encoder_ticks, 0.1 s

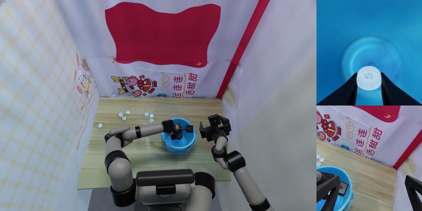R joints -153 120 -125 -142 78 40 11, 281 -246 429, 93 6 -35, 17 -94 29, 89. L joints -49 14 -71 -108 17 68 -33, 343 -132 106, -1 -34 -94, -100 5 -1, 31. Camera -106 23 1179, 54 -2 -84, -5 -100 -1
311,3412,622,432,2938,2503,2177,89,1491,2206,1238,817,2246,2823,1672,31

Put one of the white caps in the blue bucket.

311,3412,622,432,2938,2503,2177,89,1522,2192,1212,868,2222,2786,1675,20
